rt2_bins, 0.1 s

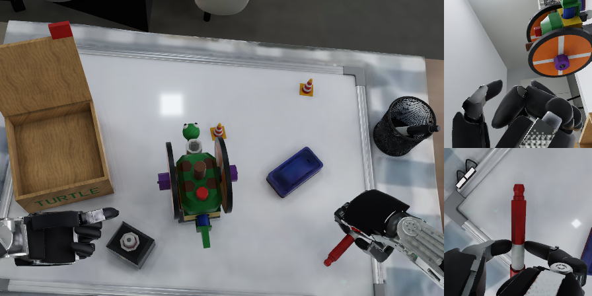R 352 -198 71, 0 0 -100, 62 79 0, 14, tips 17 27 145, -1 65 139, -6 41 89, -15 37 86, -37 37 81. L 309 190 181, 70 -70 12, 23 6 -97, 37, tips 43 16 136, 57 74 125, 45 47 85, 53 47 79, 68 35 63. Camera 133 65 881, 39 -3 -92, 12 -99 8

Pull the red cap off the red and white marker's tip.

0 128 128 128 128 128 128 255 128 128 128 128 128 128 128 128 128 128 128 128 128 128 128 129 127 132 129 113 120 143 128 128 128 128 128 128 128 128 128 128 128 128 128 128 128
